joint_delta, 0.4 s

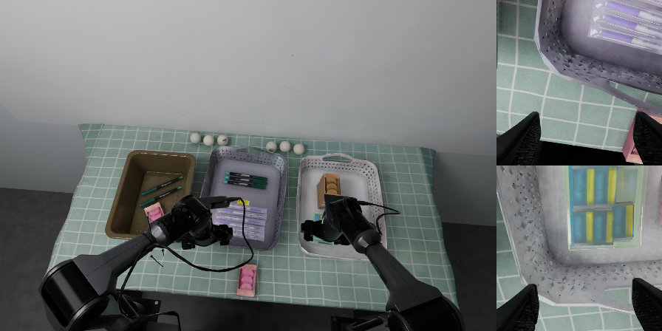R joints 22 84 -53 0 62 26, 238 -203 114, 1 1 -100, -4 -100 -1, 70. L joints -38 87 -56 -3 61 -50, 199 116 121, 2 -1 -100, 19 -98 1, 71. Camera -30 0 980, 49 2 -87, 8 -100 2

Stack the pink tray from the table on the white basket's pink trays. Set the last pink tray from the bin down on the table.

R836555468481487849501 L825503471498549664501
